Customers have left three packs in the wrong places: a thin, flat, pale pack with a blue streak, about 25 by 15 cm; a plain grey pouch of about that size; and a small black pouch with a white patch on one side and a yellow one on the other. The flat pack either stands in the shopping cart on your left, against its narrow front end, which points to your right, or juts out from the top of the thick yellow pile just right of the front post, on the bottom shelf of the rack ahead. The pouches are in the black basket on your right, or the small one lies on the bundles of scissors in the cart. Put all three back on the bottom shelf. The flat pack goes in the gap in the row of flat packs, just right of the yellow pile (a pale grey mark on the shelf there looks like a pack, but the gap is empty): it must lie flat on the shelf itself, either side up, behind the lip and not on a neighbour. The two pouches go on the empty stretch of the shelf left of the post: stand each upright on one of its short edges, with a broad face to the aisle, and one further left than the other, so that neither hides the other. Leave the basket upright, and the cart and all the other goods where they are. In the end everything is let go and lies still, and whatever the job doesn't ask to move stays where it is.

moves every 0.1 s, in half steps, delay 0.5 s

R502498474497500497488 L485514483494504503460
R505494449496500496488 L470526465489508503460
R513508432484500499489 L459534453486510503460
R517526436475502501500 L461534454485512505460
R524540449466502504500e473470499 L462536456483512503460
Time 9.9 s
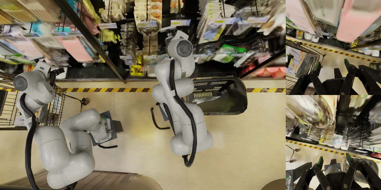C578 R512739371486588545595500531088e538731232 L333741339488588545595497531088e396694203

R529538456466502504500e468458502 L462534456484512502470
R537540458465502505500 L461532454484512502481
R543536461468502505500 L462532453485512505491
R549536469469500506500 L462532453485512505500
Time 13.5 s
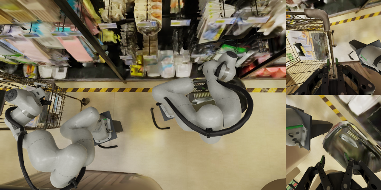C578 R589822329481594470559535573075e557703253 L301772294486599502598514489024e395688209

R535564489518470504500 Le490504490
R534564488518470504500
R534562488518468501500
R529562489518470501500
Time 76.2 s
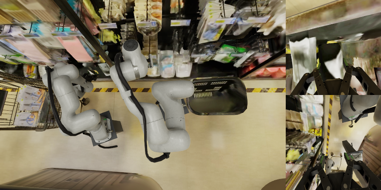C578 R457756340489599498522500403075e508716235 L329893395518549586402500520076e341743333

L499526513
L497514509
L497512506
L500516506
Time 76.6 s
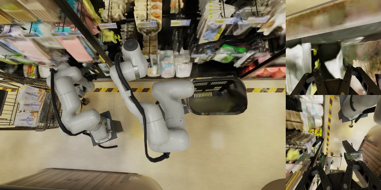C578 R457756340489599498522500403075e508716235 L328900399517548586402500520076e341752333

L500518506
L500516506
L499512504
L502512504
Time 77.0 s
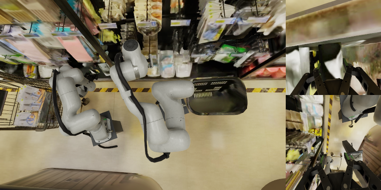C578 R457756340489599498522500403075e508716235 L328904401517547587402500519076e341757333

L500510503
L500504503e493502496
Le490498496
hold
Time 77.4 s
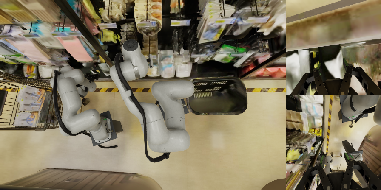C578 R457756340489599498522500403075e508716235 L328907401517547587402500519076e341760333

hold
hold
hold
L500502500499500501514
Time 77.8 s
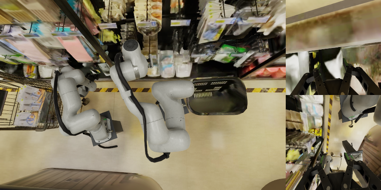C578 R457756340489599498522500403075e508716235 L328908402517547587402500519076e341762333

L500500500499500501512
L495498485500500500512
L491494466500500500505
L489490456
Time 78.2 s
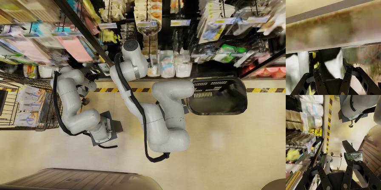C578 R457756340489599498522500403075e508716235 L328908402517547587402500519076e340761332

L491484461
L499474463
L506468459
L511460466
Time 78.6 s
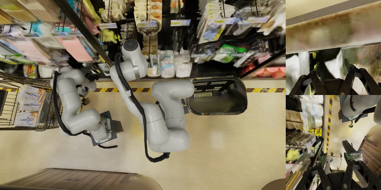C578 R457756340489599498522500403075e508716235 L328908400516548586402500519088e340761332

L511460477e486458495
L508476491e489474495
L501492496
hold
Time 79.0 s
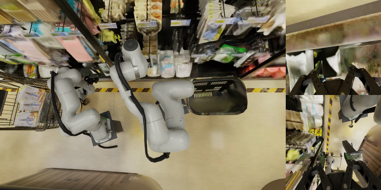C578 R457756340489599498522500403075e508716235 L327904391517548586402500519088e337755331

hold
hold
hold
hold
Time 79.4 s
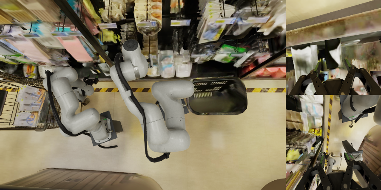C578 R457756340489599498522500403075e508716235 L329899388516548586402499519088e335749331

hold
hold
hold
hold
